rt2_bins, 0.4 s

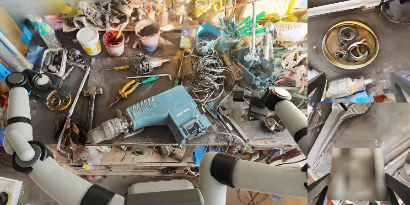R 329 -437 60, -2 0 -100, 90 -43 -2, 71. L 488 449 91, 7 16 -99, -90 43 1, 89. Camera -14 14 906, 45 -2 -89, -9 -100 -2

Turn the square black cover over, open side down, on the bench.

0 123 120 120 181 104 120 168 128 128 128 128 128 128 0
